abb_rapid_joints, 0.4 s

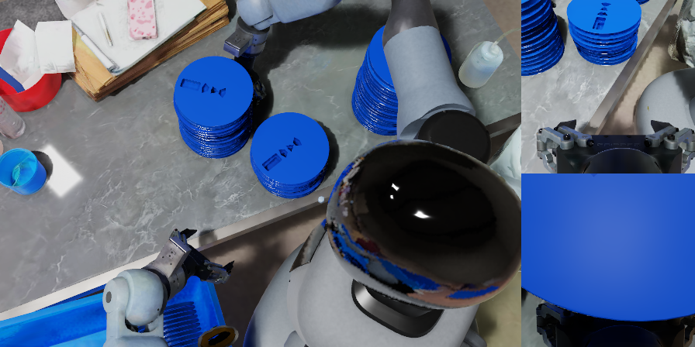R joints -149 -41 65 66 51 15 -41, 469 -343 6, 3 42 -91, 100 -6 0, 103. L joints 24 -38 30 -115 -13 34 56, 296 10 112, -10 -59 -80, -99 16 1, 103. Camera 84 186 1311, 16 -29 -94, -87 -50 0
T_ROB_R: MoveAbsJ [-148.6,-40.7,64.6,66.5,51.3,15.1,-41.3], vmax, fine, tool0;
T_ROB_R: g_MoveTo 103.4;
T_ROB_L: MoveAbsJ [24.1,-38.3,30.5,-115.1,-12.9,33.9,55.5], vmax, fine, tool0;
T_ROB_L: g_MoveTo 103.4;

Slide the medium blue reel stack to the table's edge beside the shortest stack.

T_ROB_R: MoveAbsJ [-149.4,-47.1,67.2,67.6,46.7,16.1,-42.5], vmax, fine, tool0;
T_ROB_L: MoveAbsJ [25.8,-31.4,29.2,-118.1,-17.7,31.3,51.9], vmax, fine, tool0;
